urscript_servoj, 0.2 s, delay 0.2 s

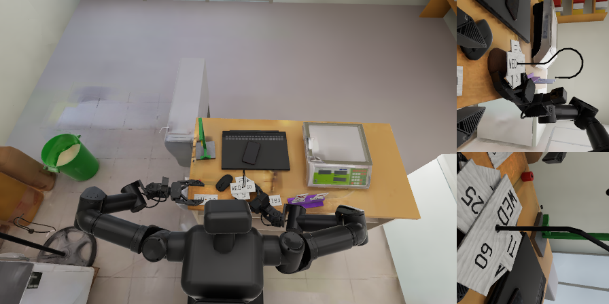R joints 109 -108 -52 -133 -45 -19 -30, 341 -64 16, 67 67 -31, 71 -71 0, 90. L joints 65 106 16 -113 59 -45 -34, 286 118 83, 4 -99 -17, -100 -4 0, 78. Camera -115 -23 1255, 48 2 -88, 4 -100 0
servoj([1.8951, -1.8780, -0.9128, -2.3138, -0.7929, -0.3374, -0.5289]) # right
rq_move(32) # right
servoj([1.1396, 1.8513, 0.2725, -1.9765, 1.0224, -0.7875, -0.5986]) # left
rq_move(63) # left

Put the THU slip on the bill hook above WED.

rq_move(84) # right
servoj([1.3261, 1.8759, 0.2933, -1.7275, 1.0677, -1.0110, -0.7303]) # left
rq_move(62) # left
